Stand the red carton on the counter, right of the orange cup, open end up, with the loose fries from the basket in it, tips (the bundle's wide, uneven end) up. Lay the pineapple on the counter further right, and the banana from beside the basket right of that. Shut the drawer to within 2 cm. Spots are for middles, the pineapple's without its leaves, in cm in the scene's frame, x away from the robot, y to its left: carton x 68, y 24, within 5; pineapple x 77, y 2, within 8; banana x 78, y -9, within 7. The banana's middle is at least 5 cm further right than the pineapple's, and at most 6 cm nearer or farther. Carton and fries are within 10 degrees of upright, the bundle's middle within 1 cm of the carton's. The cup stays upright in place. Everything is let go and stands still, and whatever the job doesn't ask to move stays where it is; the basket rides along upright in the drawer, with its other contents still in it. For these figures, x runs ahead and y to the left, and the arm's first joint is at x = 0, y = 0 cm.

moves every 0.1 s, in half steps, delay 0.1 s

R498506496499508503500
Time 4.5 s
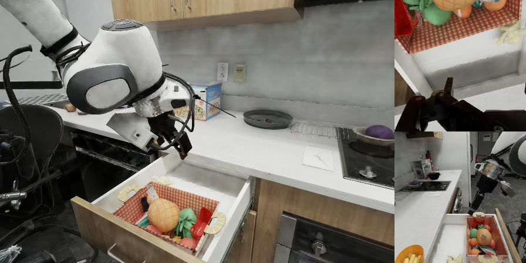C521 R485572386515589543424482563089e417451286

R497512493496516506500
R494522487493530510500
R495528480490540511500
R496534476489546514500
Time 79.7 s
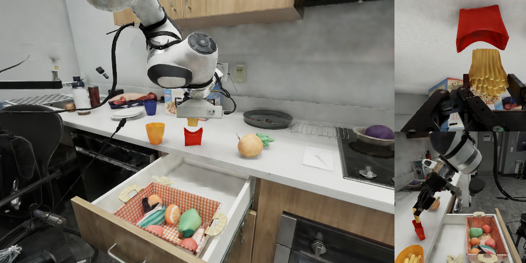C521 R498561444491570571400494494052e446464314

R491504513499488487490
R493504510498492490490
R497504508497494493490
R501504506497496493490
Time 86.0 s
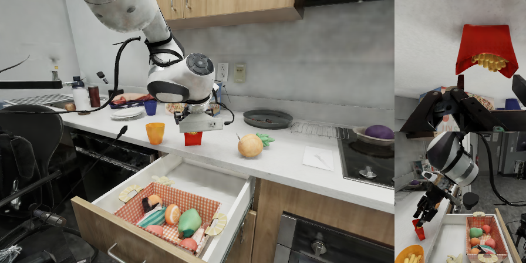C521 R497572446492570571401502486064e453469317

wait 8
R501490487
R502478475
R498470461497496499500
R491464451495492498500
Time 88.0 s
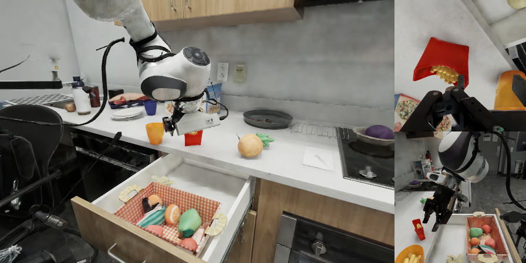C521 R484576434479579558410508456064e446463313

R428530434473452484500
R432532436473452484500
R441542441475452483500
R449550446475454483500
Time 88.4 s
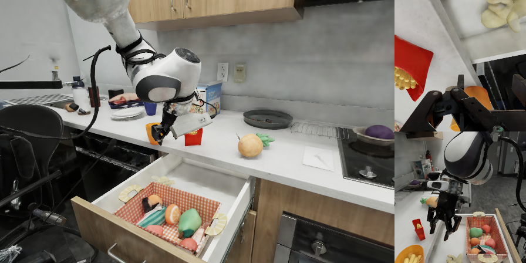C521 R473582428473586543424509435064e443462314

R463558451476456485500
R474560461476458487500
R485556472480466489500
R493552479482472490500
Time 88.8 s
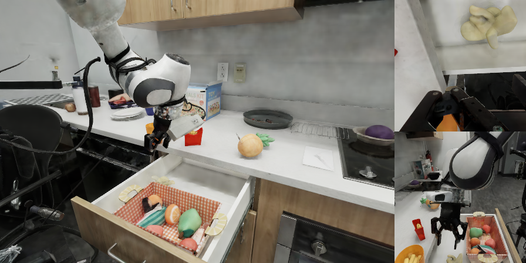C521 R466590422473592528441507419064e443463316

R498544486484476494500
R501536488487480495500
R503528492487484495500
R506524493489486496500
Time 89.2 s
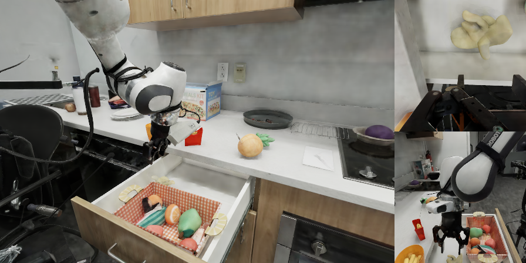C521 R463596420473594520451505413064e444465319

R506516493489488496500
R507516492489490496500
R507516492489490496500
R507518492489490496500
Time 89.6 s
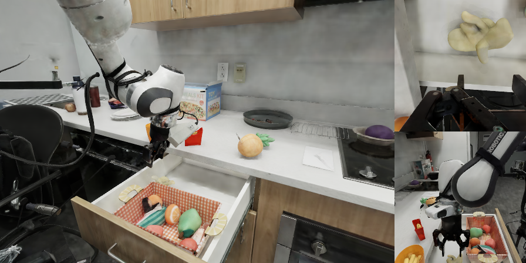C521 R462599420474595517456504410064e445466321

R508514494490492498500
R510510493490494498500
R513506494490496498500
R513502494493498499500
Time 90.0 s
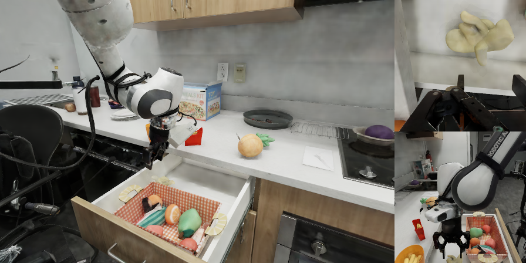C521 R462601419474595515459503409064e446467322

R513502494493498499500
R513502494493498499500
R513502494493498499500
R513502494493498499500
R510502493493498499500
R510502493493498499500
R509500496493500499500
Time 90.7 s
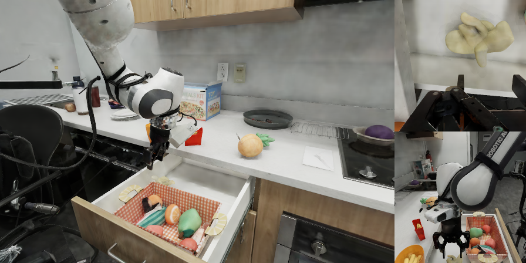C521 R462601419474596514460503408064e446467322

R507500497495500498500
R507500497
R507502497
R507502497
R507502497
R507502497
R507502497
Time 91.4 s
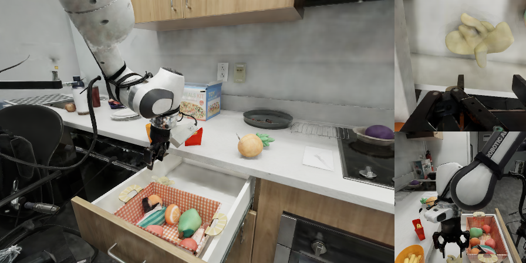C521 R463601419475596514461503408064e446468322

R505500498
hold
hold
hold
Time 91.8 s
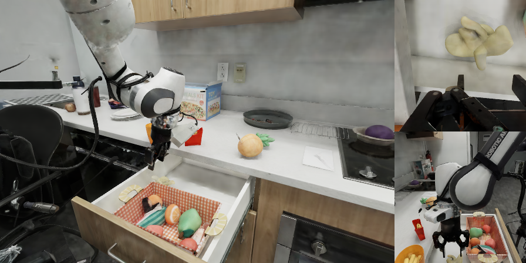C521 R463601419475596512462502408064e446468323

hold
hold
hold
hold
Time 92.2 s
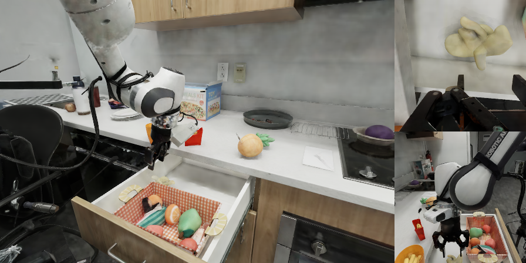C521 R463601419475596512461501408064e446468323

hold
hold
R496514502500498500472
R493530503500498500472
